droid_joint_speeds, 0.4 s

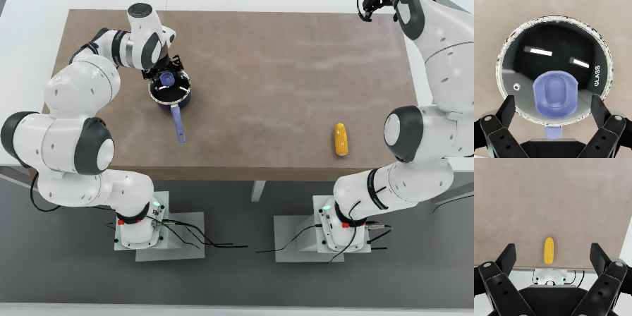R joints 0 -6 -3 -90 0 82 -3, 508 -417 411, -3 2 -100, 3 -100 -2, 87. L joints -8 -14 -9 -136 -2 125 -30, 456 301 144, 1 -1 -100, 30 -95 1, 88. Camera -227 22 1171, 33 0 -94, 2 -100 1

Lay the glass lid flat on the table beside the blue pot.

[0.00, 0.00, 0.00, 0.00, 0.00, 0.00, 0.00, 0.01, 0.00, 0.02, 0.00, -0.02, 0.00, 0.03, 0.00, 0.00]
